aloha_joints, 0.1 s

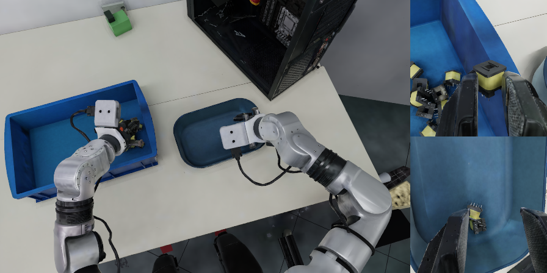R joints -70 -70 61 -1 15 24 50, 367 -161 109, 45 28 -85, 88 2 47, 34. L joints -66 36 -16 23 -57 66 1, 439 89 125, 65 -43 -62, -38 -90 22, 15. Camera 118 -9 761, 35 -9 -93, -25 -97 0
[-1.153, 0.624, -0.284, 0.403, -1.003, 1.160, 0.012, 0.18, -1.225, -1.226, 1.068, -0.021, 0.259, 0.419, 0.866, 0.41]

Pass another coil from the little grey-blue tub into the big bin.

[-1.156, 0.575, -0.413, 0.615, -0.792, 0.907, 0.001, 0.00, -1.267, -1.149, 1.189, 0.084, 0.110, 0.535, 0.901, 0.42]
